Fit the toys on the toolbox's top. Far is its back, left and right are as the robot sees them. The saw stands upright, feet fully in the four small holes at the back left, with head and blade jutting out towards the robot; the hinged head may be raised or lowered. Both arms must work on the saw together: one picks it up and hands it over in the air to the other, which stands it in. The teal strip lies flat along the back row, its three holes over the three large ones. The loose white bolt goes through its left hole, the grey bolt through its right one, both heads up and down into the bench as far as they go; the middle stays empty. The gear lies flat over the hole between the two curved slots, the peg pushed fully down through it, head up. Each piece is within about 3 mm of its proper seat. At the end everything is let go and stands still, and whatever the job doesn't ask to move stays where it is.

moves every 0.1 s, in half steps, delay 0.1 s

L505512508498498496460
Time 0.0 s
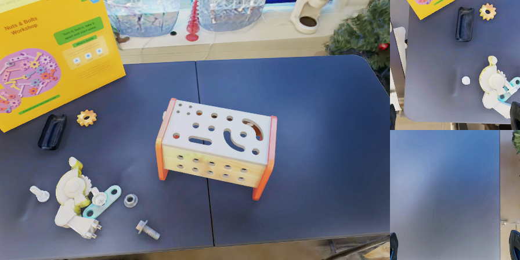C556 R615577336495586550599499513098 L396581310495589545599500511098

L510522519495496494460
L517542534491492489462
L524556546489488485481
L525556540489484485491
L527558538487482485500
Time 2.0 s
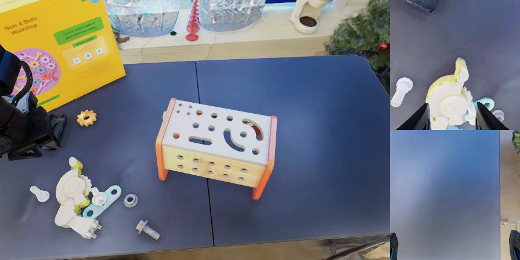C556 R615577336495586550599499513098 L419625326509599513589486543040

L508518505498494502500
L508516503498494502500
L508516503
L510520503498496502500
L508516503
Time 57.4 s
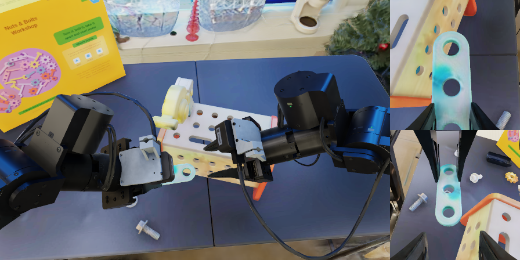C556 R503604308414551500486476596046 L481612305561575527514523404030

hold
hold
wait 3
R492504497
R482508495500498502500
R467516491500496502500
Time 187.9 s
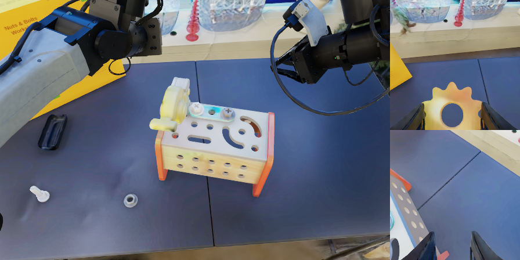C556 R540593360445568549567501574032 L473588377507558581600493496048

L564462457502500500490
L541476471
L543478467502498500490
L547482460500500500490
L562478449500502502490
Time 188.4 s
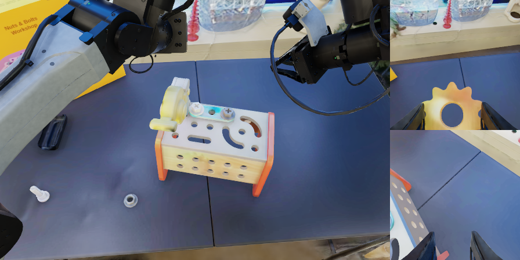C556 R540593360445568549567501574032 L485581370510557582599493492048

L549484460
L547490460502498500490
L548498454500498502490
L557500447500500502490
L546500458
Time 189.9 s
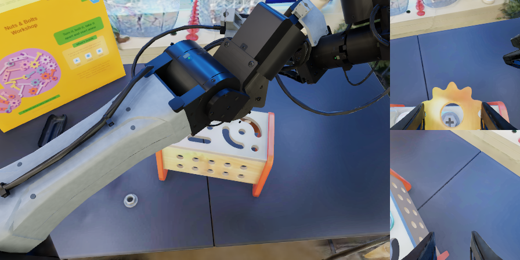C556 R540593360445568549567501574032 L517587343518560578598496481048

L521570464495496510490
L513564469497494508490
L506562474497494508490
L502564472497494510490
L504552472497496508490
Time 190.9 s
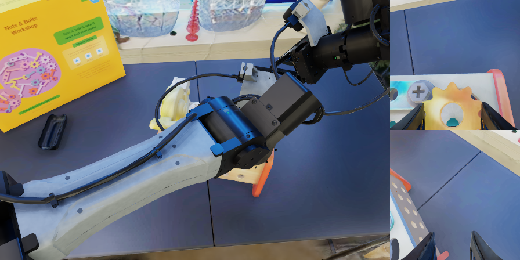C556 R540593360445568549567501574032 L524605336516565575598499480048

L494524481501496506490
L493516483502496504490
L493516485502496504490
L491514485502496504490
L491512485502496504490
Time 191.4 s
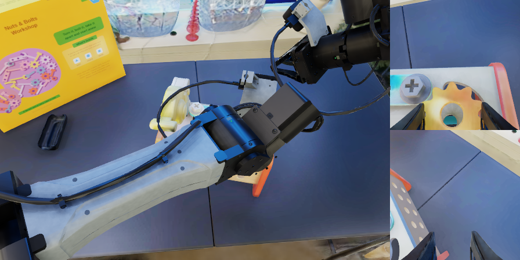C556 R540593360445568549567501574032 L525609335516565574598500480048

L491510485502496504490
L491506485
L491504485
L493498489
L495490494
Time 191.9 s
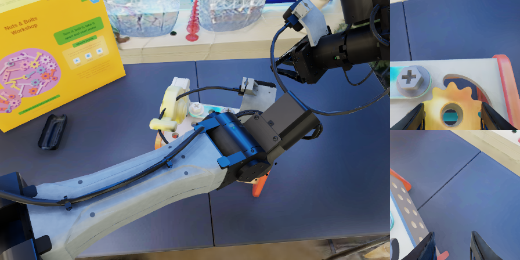C556 R540593360445568549567501574032 L524611333514565574598502480048

L494488498
L494486500
L498486500
L498488498
L498492498
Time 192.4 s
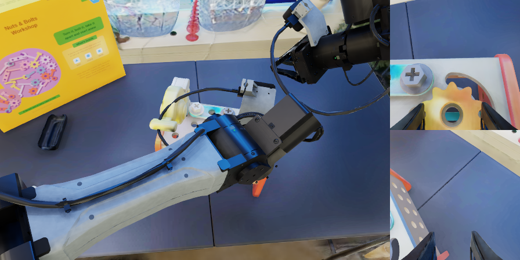C556 R540593360445568549567501574032 L524611333513565575598502482048

hold
hold
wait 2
L502506498
L502510496
L504514496
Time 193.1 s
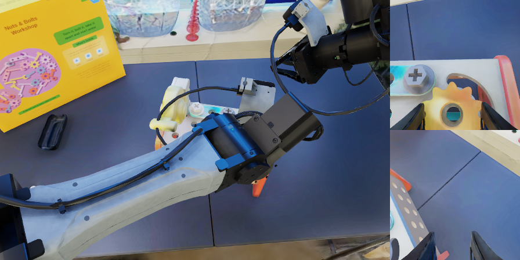C556 R540593360445568549567501574032 L523610333513565575598502481048

L504516496498500500490
L504512498
L504512500
L504512500
L506508502
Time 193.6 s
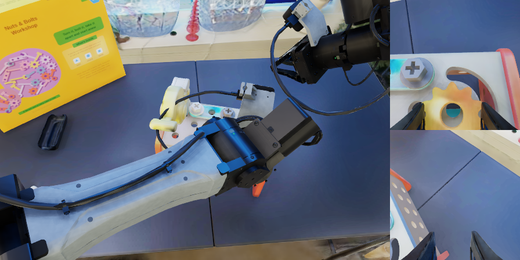C556 R540593360445568549567501574032 L523612332513565575598502481048

L506508502
L506506502
L506506502
L506506502
L504506502
L504508500
L502508500
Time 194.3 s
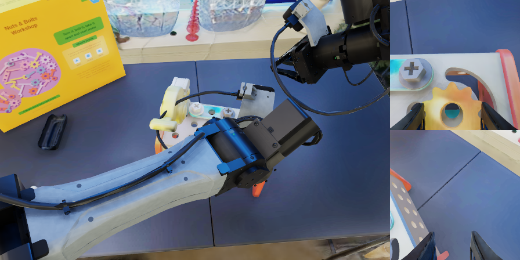C556 R540593360445568549567501574032 L523612332513565575598502482048

L502508500
L502508500
L502508500
L502508500
L502508500
L502508500
L502508500
L502508500
L502508500
L502506500
hold
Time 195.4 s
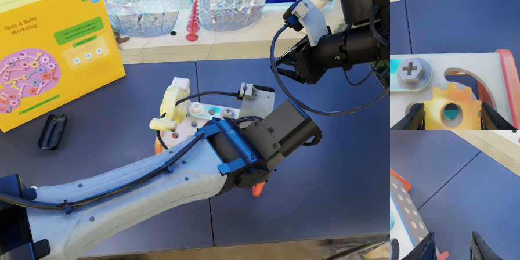C556 R540593360445568549567501574032 L524613332513565575598502482048

hold
hold
hold
L500498500500500498525
L500498500500500498525
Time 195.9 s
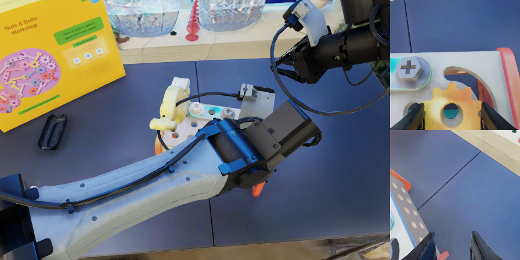C556 R540593360445568549567501574032 L524613332513565575598502482052

L500498500500500500516
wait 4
L498496500
L498484496
L499472492
L501450488
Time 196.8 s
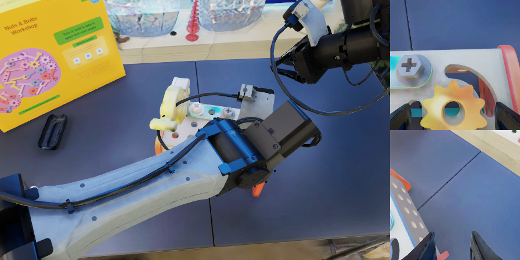C556 R540593360445568549567501574032 L523614332512566574598503481072

L503430484504500494500
L501428484504500494500
L499428486505498492500
L487420489507496491460
L477412492509496489460
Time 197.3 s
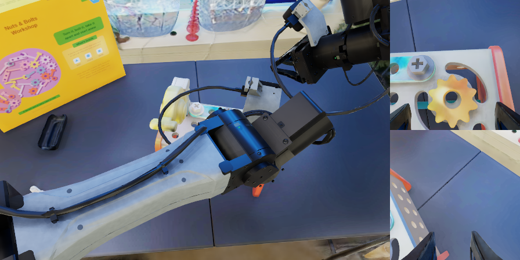C556 R540593360445568549567501574032 L523606328512568573598504480062

L451390490513494485477
L429356488518490479495
L403344482518488479500
L389356479518488481500
L379386478515488487500
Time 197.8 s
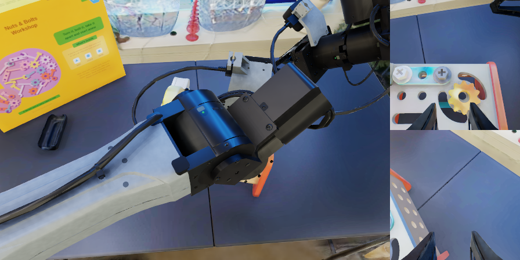C556 R540593360445568549567501574032 L515587325517562577598496482029

L371406483513486491500
L379428488510486495500
L384446490506486499500
L392462493504488502500
L392480497502488504500
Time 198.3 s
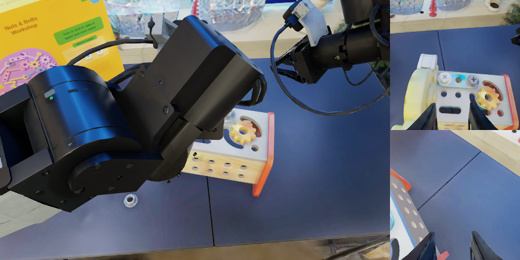C556 R540593360445568549567501574032 L495571321516557581599490488029

L392490499501488506500
L394498497499490510500
L400512500495492514500
L405528504491494515500
L409538507487496517500
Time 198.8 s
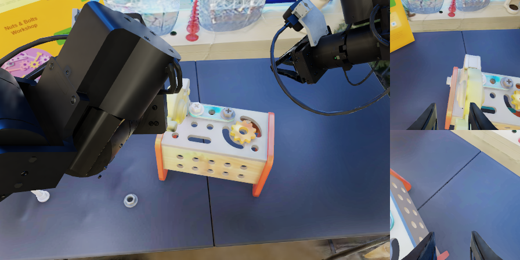C556 R540593360445568549567501574032 L476571322506558581600493497029

L415548507485498517500
L423554508483498517500
L427556508481500516500
L450538502485502511500
L450540500483502511500
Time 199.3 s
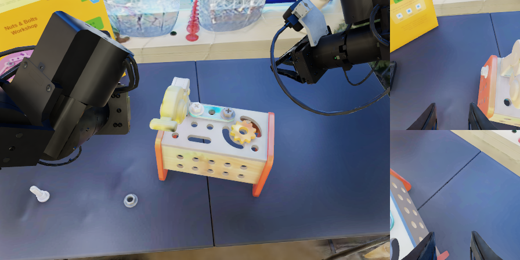C556 R540593360445568549567501574032 L461582325496567574600504502029

L446548502481502510500
L431562504477498512500
L450546500483502509500
L454548496481502506500
L448556496479502506500
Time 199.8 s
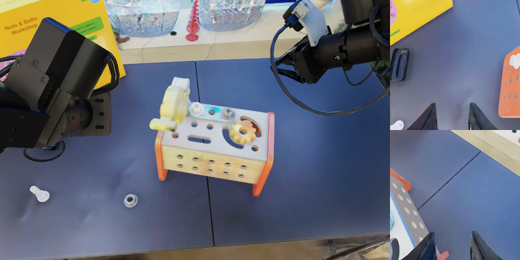C556 R540593360445568549567501574032 L451591328490575565599510504029

L436566499475498508500
L454548496481502506500
L458550495480502504500
L451564492476502504500
L437578491472498504500
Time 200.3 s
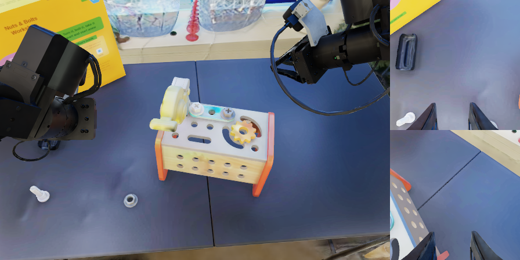C556 R540593360445568549567501574032 L441599328486582556599513506029

L455560490478500502500
L459556487478502500500
L451558482476500498500
L438570477472498496500
L457554480478500496500
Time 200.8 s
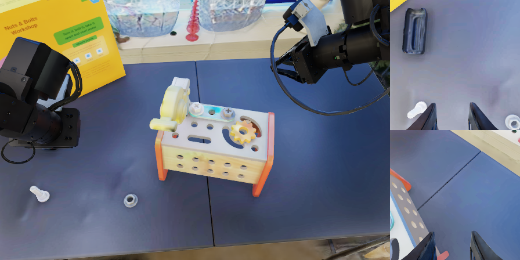C556 R540593360445568549567501574032 L430610327483589542599514508029

L460552475480500494500
L454554468479500492500
L439562461477496490500
L460542471483498491500
L465538465487498489500
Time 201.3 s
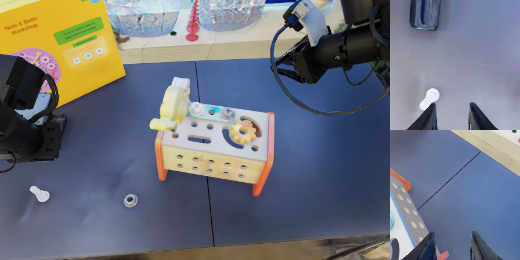C556 R540593360445568549567501574032 L419620322485595528598512512029

L465538459487498487500
L460540453487496485500
L467526461491498485500
L482512472497500490500
L488508475499502490500
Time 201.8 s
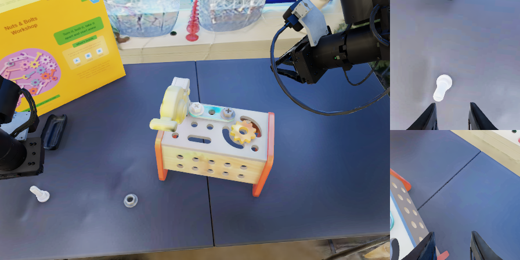C556 R540593360445568549567501574032 L411628316490598518598507517029

L490508473501500490500
L486508473501500492500
L490506477501500492500
L492504479500500494500
L492504481500500494500
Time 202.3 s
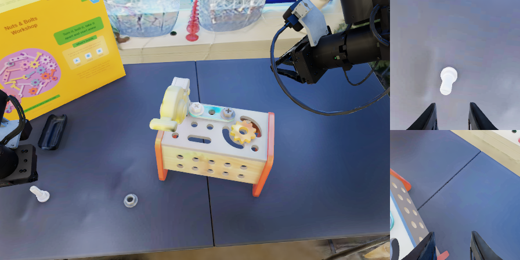C556 R540593360445568549567501574032 L408630312493599515598504519029

L492504481502500494500
L492504481502500494500
L495502484502500494500
L497500488
L499498490
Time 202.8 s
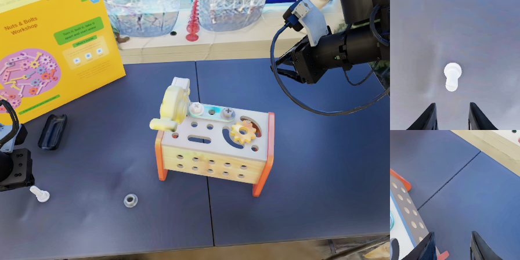C556 R540593360445568549567501574032 L407631310495599514598502520029

L501498490
L501498490
L501498490
L499498494
hold
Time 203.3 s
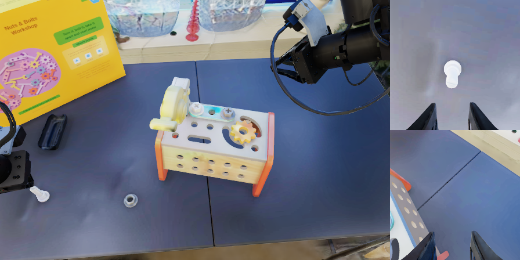C556 R540593360445568549567501574032 L407631309496599515598501520029

hold
hold
hold
L500508502
L498516502
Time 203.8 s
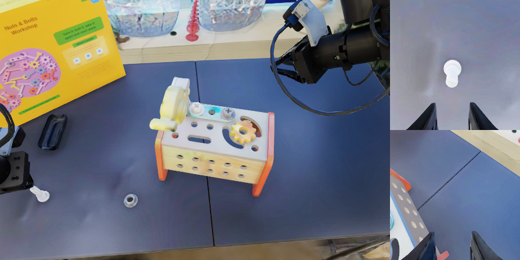C556 R540593360445568549567501574032 L407631309497599515598500519029

L498532504
L496544506496500500500
L498538502494500500500
L498542498490500499500
L498540500492500499500
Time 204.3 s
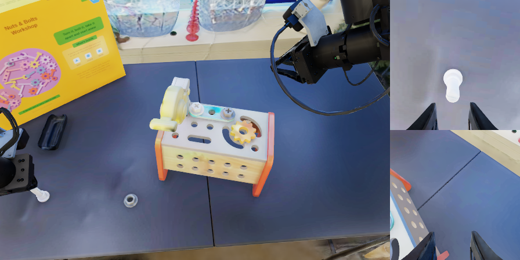C556 R540593360445568549567501574032 L406636311497598518598500520029

L498540500492500499500
L500538496492500499500
L500528496494500500500
L500528498494500500500
L500528498494500500500
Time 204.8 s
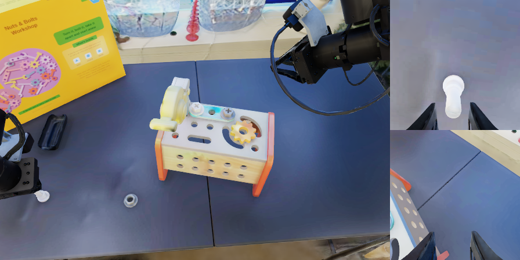C556 R540593360445568549567501574032 L406641311497598517598500519029

L500530498492500499500
L500528496492500499500
L500524498494500500500
L500520496494500500500
L500518494494500500500
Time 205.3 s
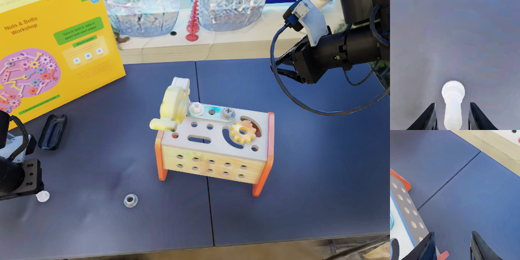C556 R540593360445568549567501574032 L406644312497598517598500519029

L500516494494500500500
L500514496494500500500
L500514496494500500500
L500514496494500500500
L500510498
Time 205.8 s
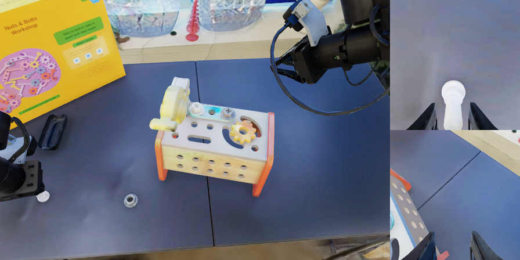C556 R540593360445568549567501574032 L406645311497599516598500519029

L500506500
hold
hold
hold
hold
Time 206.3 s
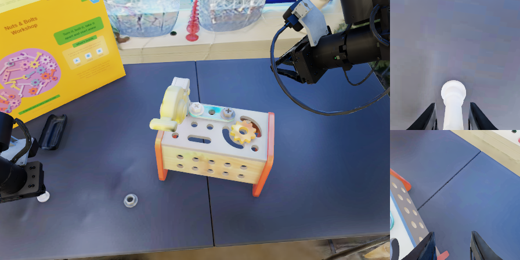C556 R540593360445568549567501574032 L406646311497599514598500519029

R487500489500500506500 L500498502500498500477
R476500478497502510500 L500498502500498500477
R461504457492508519506 L500488502500500500491
R449500434490512527506 L500480502500498500494
R465492443490512523500 L500480504502498500494
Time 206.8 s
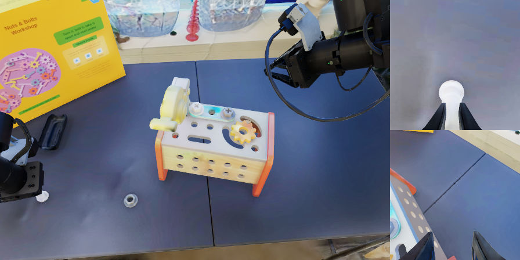C556 R536595357442566548567505574036 L406646311497599514598500519012

R469488443488516529500 L513462513508502501494
R465490441487518533500 L526444520514504499490
R471498443488514527500 L526442524516502499490
R474498446484514527500 L546438530524502498490
R476496452486516529500 L566442530528504496490
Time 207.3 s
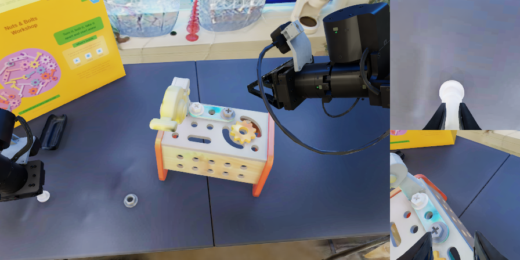C556 R526594345433557548569523569037 L410642311498599515599500517012

R476498448485514531500 L574444528530504497490
R476498448484512529500 L576448522533500493490
R480500450482512529500 L577456512529498490490
R480500450483512531500 L582462501527498488490
R489500463486510521500 L554476496519496492490
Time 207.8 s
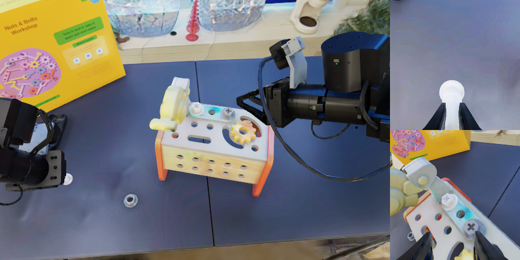C556 R519594335425546548566541563037 L427633316505594535599492509012

R493502465484510521500 L551478490517494489490
R489498465486510525500 L559476489519494488490
R486500455484508529500 L575468488523496484490
R493500465486508519500 L549474490519494488490
R495502467484508519500 L545476486517492485490
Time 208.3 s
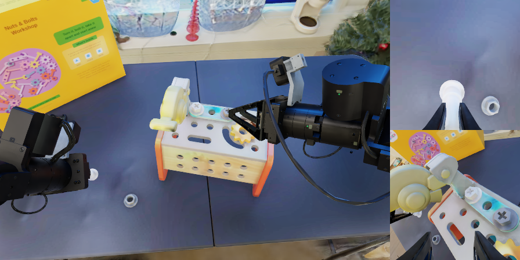C556 R516595329421540547562554558037 L440629315513588545598483505012

R491498465486508525500 L556476483518492481490
R489500459484506529500 L566470481520494478490
R490506455480506528500 L568468480518490471490
R490506455477506530500 L568468476519488467490
R493504461480506526500 L554474476514488471490
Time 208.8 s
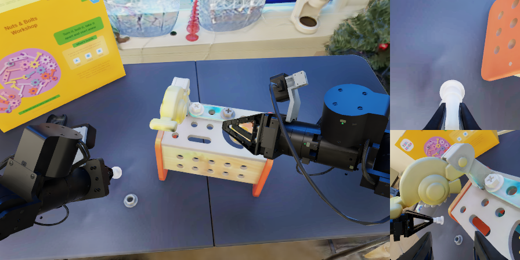C556 R512595322416530546552568552037 L454624313526579556595468501012

R495506459475506530500 L552474476511486467490
R494504455473508534500 L556472477511486461490
R499506466478506524500 L540478481508488471490
R501510468476506526500 L538478479505488468490
R501508468475506532500 L546474482507488460490
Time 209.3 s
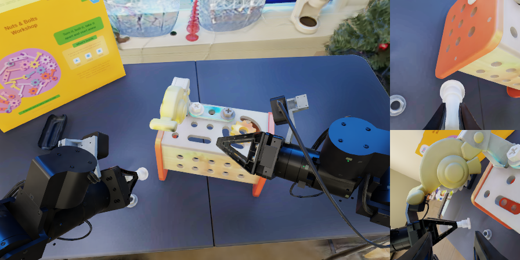C556 R509595314412518544538583542037 L468619309541566563585447500012

R499516458469504536500 L554466478506490452490
R499528458465504533500 L550468476502488452490
R501538464461504531500 L546466480500490450490
R503542468461504529500 L542466481498492450490
R508540473461504529500 L538468483496494450490
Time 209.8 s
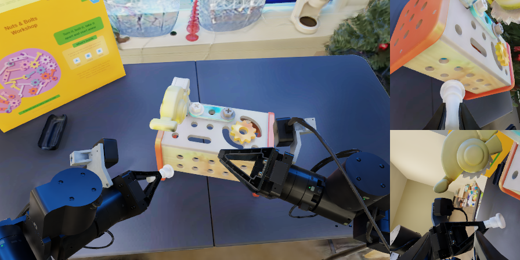C556 R508593305409499542512595528037 L481612306558545568564423497012

R510538475461504529500 L538468483496496450490
R510536481466504521500 L536468483496500452490
R509534489473504514500 L529478484493502459490
R508528495481504508500 L519488488492504471490
R506522497488502503500 L517490487494506475490
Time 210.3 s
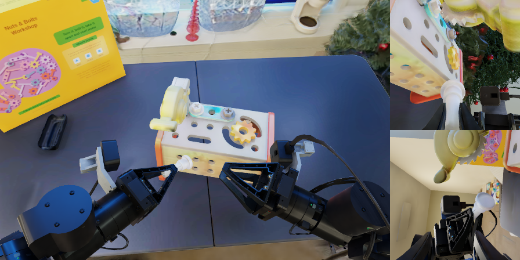C556 R509596301411490544494599510037 L488603305569521569534406495012

R504522496492502499500 L517488485496506478490
R504520496 L515490485496508480490
R504520496 L513492483495508484490
R504520496 L511496485497508486490
R502514496 L511494485497508486490
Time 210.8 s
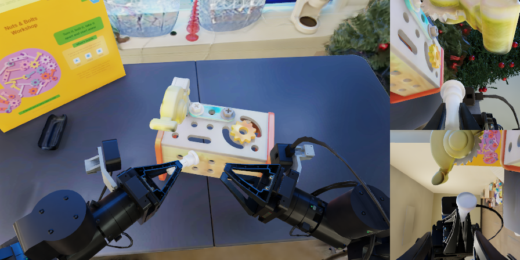C556 R509598301411490545492599507037 L491598304573510568520402494012

R500506498 L511496485497508488490
L511494485497508488490
L509496485499506492490
L507504487498506496490
L505506488498504498490
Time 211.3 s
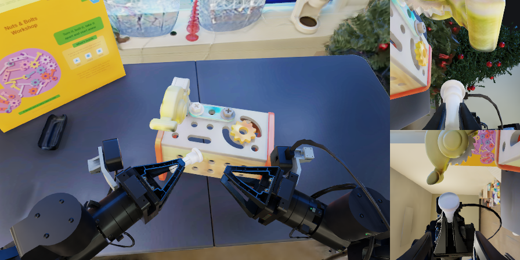C556 R510599300411491546493600506037 L492596304575504566512401492012

L505506488
L503506488
L503504490
L500502494
L500498494
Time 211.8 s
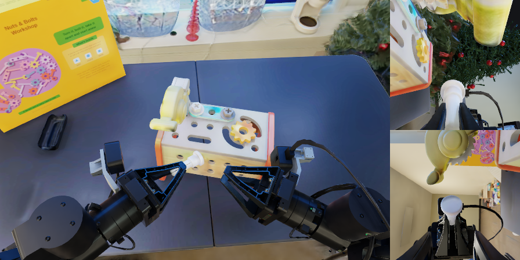C556 R510599300411491546493600506037 L492597303575504566512401493012

L500498496
L500496498
L500496498
L500496500
L500496500
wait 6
R495498508
R491496515500498502500
R476490524500494504500
R465480529499492508500
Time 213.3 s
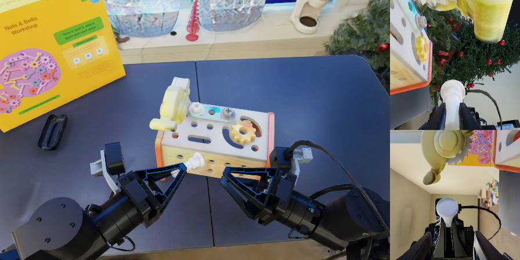C556 R509601301411493546495600505037 L493597302576504565511401493012

R466468523499492510500
R464462517501492510500
R467464515501494508500
R466470517501496506500
R473476516
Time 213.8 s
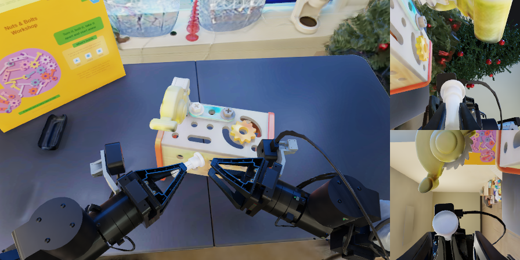C556 R504600304410491544492600504037 L493597302576504565511401493012

R475478516
R477478516
R475476516
R477476516
R481478514
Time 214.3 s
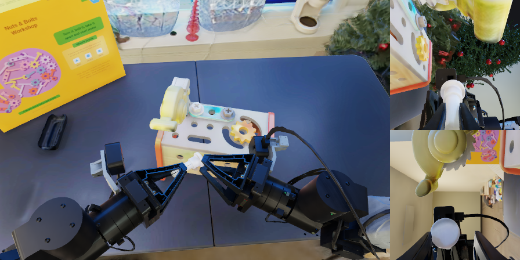C556 R500599306410491543492600504037 L493597302576504565511401493012

R487478513
R489480511
R491480511
R491480511
R491480511
R493484507
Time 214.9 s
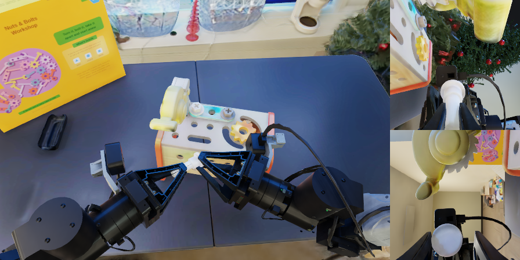C556 R499598307410491543491600504037 L493597302576504565511401493012

R496490502
R498496500
hold
hold
hold
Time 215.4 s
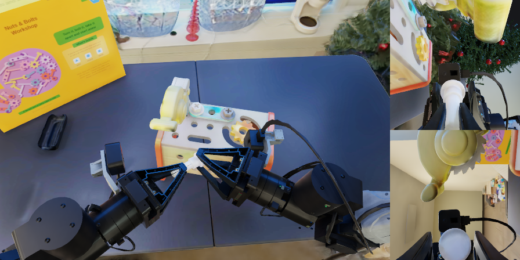C556 R498597307410490542491599504037 L493597302576504565511401493012

R500498502500500500475
R500500502500500500475
R500496500500500502488
R500496500500500502489
R500496500500500502489
L500502500498500500517
L500502500500500500517
